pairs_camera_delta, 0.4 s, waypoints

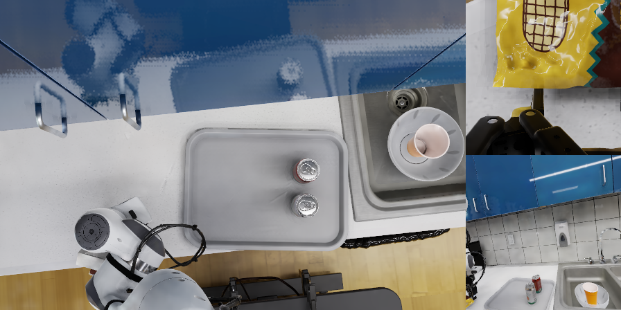R -262 180 1339, 0 11 99, -97 -24 3, 59. Camera 1372, 0 -10 -99

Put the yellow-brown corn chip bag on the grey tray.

position x=+2 y=+0 z=-2 rotation rx=+0.5 ry=-0.1 rz=-0.3 grip=+1
